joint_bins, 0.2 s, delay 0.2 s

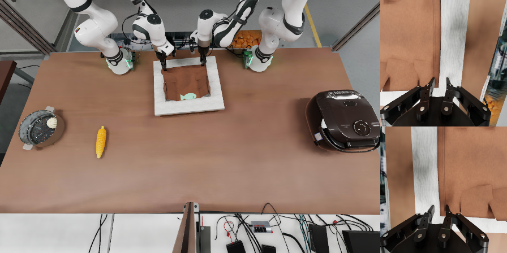R joints 46 -14 35 -162 14 149 -29, 76 -169 104, 0 0 -100, 99 13 0, 36. L joints -42 -1 -43 -151 0 150 -2, 39 97 106, -1 -1 -100, -99 -13 1, 35. Camera 853 20 1052, -33 -1 -94, 0 100 -1

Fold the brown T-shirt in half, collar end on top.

128 126 127 127 129 128 126 0 128 126 128 127 130 129 126 0
